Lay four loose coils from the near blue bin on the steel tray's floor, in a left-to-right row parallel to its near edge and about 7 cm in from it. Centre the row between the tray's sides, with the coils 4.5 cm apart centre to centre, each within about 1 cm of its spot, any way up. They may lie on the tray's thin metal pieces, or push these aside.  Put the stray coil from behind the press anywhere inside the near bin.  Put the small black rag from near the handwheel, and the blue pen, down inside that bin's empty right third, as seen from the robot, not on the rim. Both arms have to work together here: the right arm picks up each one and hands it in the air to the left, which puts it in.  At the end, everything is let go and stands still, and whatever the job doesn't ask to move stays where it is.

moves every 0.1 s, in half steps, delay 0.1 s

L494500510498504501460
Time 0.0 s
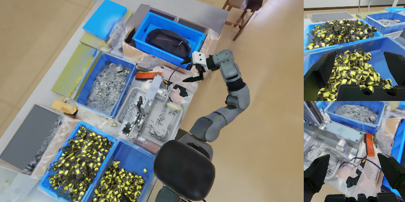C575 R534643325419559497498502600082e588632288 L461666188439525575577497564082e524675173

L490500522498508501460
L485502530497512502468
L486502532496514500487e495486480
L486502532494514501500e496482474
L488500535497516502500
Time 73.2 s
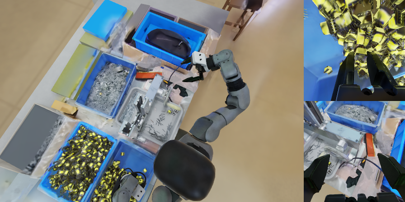C575 R534643325419559497498502600082e588632288 L468690202472594483441469426019e481628168

L506472499
L504466500
L504476500
L504488500
L503496501
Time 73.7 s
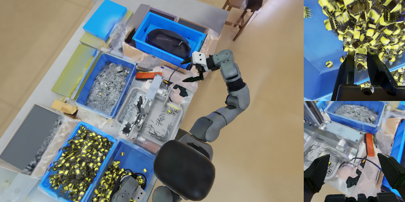C575 R534643325419559497498502600082e588632288 L468685201472595483441469426019e482627167

hold
hold
hold
L505498513503500498500
L510496524507502496500
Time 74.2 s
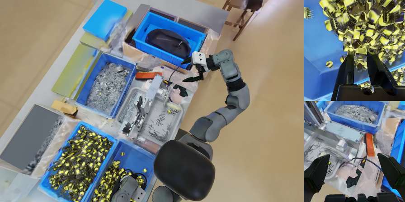C575 R534643325419559497498502600082e588632288 L469685202472595484440470426019e482627167

L514494531510502494500
L514494531511502496500
L514494531511502496500
L515494533510504494500
L513494534510504494500
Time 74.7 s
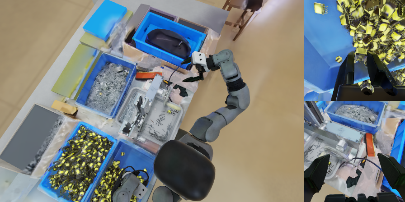C575 R534643325419559497498502600082e588632288 L472684209475597491437477426019e480627169

L509496523507502496500
L510496520507500496500
L512494523509500495500
L514494531510502494500
L515494533510504494500
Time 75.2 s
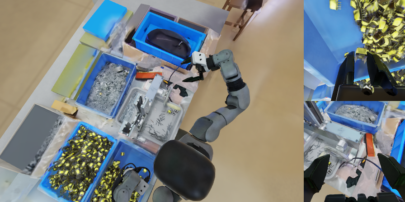C575 R534643325419559497498502600082e588632288 L474683214479598497435484426019e477628171

L515494533510504494500
L515492533510502494500
L515492533509502495500
L512492528509502495500
L513494525507502496500
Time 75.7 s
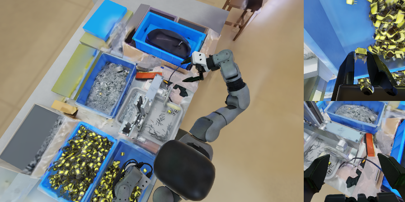C575 R534643325419559497498502600082e588632288 L477681220483598504432491427019e475629174

L514494527507502496500
L515494533509502495500
L514492531509502495500e489490521
L514492531509502495500e489488521
L516498527505500492500
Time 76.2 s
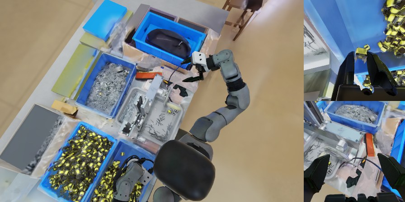C575 R534643325419559497498502600082e588632288 L479679227485598510430497429019e472629178

L523502526504500491500
L515498526506500494500
L514498527506502494500
L515498529506502494500
L517498532506502494500
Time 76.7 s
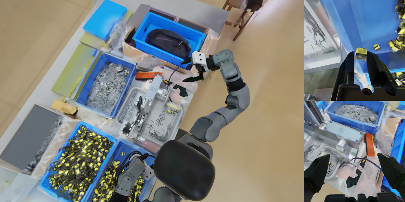C575 R534643325419559497498502600082e588632288 L484679233491599514428503431019e470629184

L515498533507500496500
L515498533507500496500
L513498534507500496500e492492530
L512498532507500496500e492490530
L510502524
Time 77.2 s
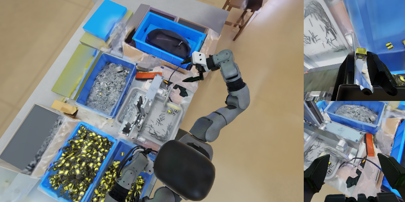C575 R534643325419559497498502600082e588632288 L488679240494598519426509433019e467630190

L513508522501500495500
L514508527
L515508529503500498500
L513510530503500498500
L512510528
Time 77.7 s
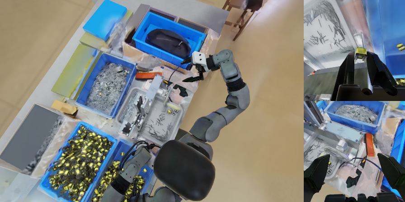C575 R534643325419559497498502600082e588632288 L492681245499598519425512435019e466631197

L513510530503500498500
L513510530
L509508527503500498500
L511508526e501498530
L511510526e502498531
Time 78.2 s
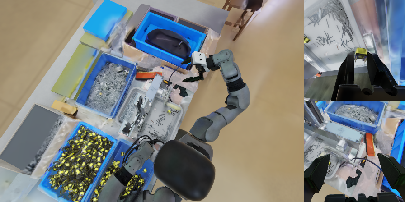C575 R534643325419559497498502600082e588632288 L496683250501598520425514436019e466633204

L515512529503500501500
L513514530
L513512530
L513514530505500501500
L513512530
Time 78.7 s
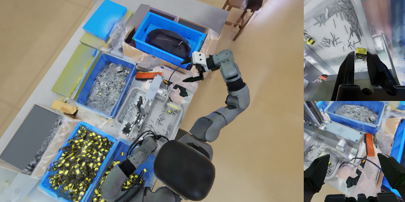C575 R534643325419559497498502600082e588632288 L501686255502598521424515437019e467635211

L509512527
L512512528
L511514526
L513514530
L512514528504500502500
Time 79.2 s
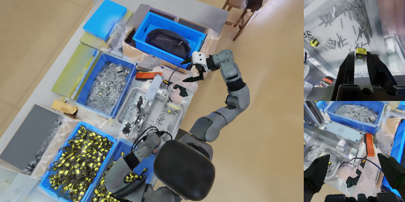C575 R534643325419559497498502600082e588632288 L504689259502598522424516437019e469637217

L513514530
L512514528505500504500
L513514530505498504500
L511512526505498504500
L513512525503498505500
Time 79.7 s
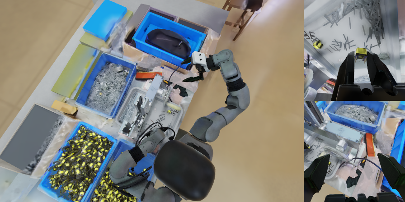C575 R534643325419559497498502600082e588632288 L509693265501597523423515438019e472640224

L514514527503500505500
L514516527505500504500
L513516525506500506500
L515514526506498506500
L516514527506498506500
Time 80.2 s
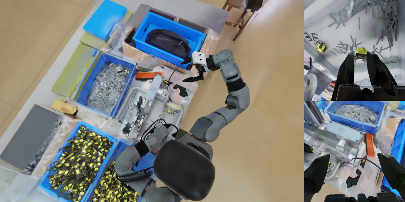C575 R534643325419559497498502600082e588632288 L512696269498597524422514438019e476642229

L515514526503498505500
L510514524503500505500
L511512522505500504500
L512512521505500504500
L513510518505500504500
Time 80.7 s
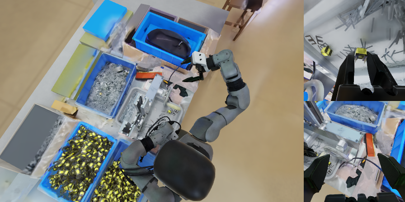C575 R534643325419559497498502600082e588632288 L516700273496597524422512439019e481645234

L511508519505500504500
L510508517505500504500
L508506516505498504500
L508506514505500504500
L505504513507500503500
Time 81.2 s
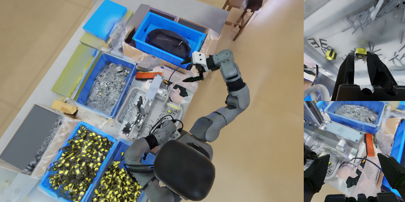C575 R534643325419559497498502600082e588632288 L519702275494596526422511439019e485646236

L505504513
L507504512
L507504512
L507502512504500502500
L507502512
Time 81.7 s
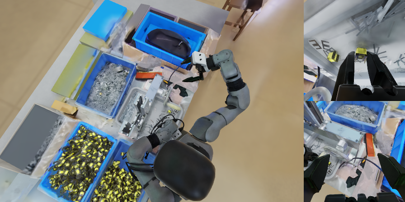C575 R534643325419559497498502600082e588632288 L520703277493596527422511439019e487647237

L507502512
L504504511505500504500
L506504510
L506504510
L506502510
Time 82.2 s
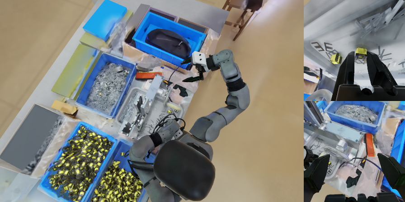C575 R534643325419559497498502600082e588632288 L522704278491596527422510439019e489648239

L507502512
L503500510
L502500508
L502500503
L502500503
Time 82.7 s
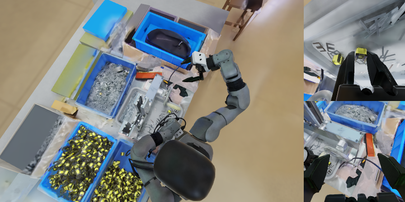C575 R534643325419559497498502600082e588632288 L522705279491596528422510439019e490648239

L502500503
L500498504
hold
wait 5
L500500500501500502517
L500500500501500502517
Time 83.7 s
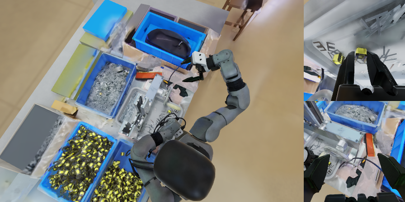C575 R534643325419559497498502600082e588632288 L522705279491595529421511439023e490648239

L500500500501500502511
hold
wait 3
L501488497501500497500
L501476495500498496500
L505466492499498491500
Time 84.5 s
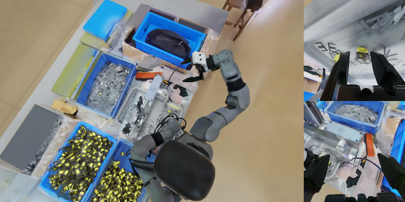C575 R534643325419559497498502600082e588632288 L523704279491595530421511440034e490648239

L502464492501496490500
L503472493501498490500
L495476491499496491500
L487476489498492489500
L478476487498488489500
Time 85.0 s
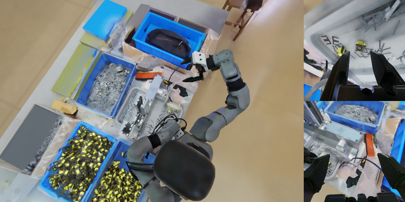C575 R534643325419559497498502600082e588632288 L521698277496595530424516437034e485646237

L483476487497488488500
L490484492499494491500
L489486490499492491500e484486489
L485486486497490490500e479484485
L478484483496486489500
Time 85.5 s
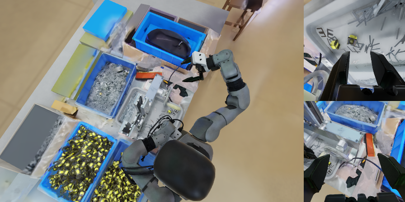C575 R534643325419559497498502600082e588632288 L517694274498596528429519432034e480644233

L480486482497488488500
L479482485499488487500
L484486489498490489500
L487484487498490489500
L488484484498490489500
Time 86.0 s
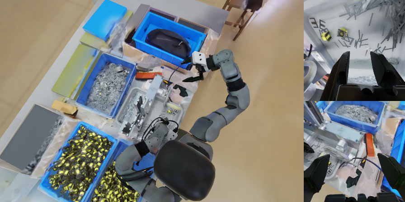C575 R534643325419559497498502600082e588632288 L512692271503597526437522426034e475643227

L482482478497488490500
L484482477497488490500
L484482477497486490500
L486484480498488489500e485484474
L488484479499488491500e485482474
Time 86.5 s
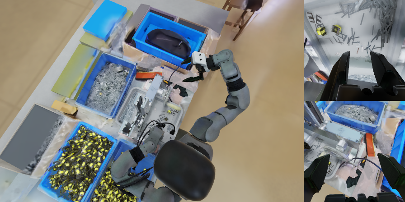C575 R534643325419559497498502600082e588632288 L508689266507597524446524419034e471642222

L487484478498488492500
L486486473497488490500
L486482476497486490500
L486484473497486490500
L489486478498488492500
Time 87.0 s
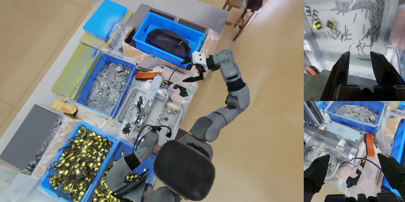C575 R534643325419559497498502600082e588632288 L504686261509597523454525415034e468640216

L487486478498488492500
L487486475498488492500
L485486471498486492500
L486486473496486493500
L486486473496486493500e494484466
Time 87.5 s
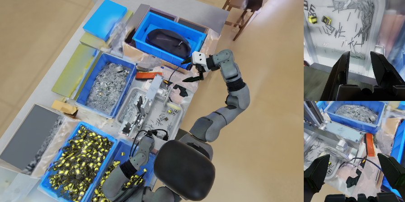C575 R534643325419559497498502600082e588632288 L501684255512597522465525410034e466638208

L490488480496488493500
L489490478499488494500
L489490478499486494500
L485488474496482493500
L486488473496482493500
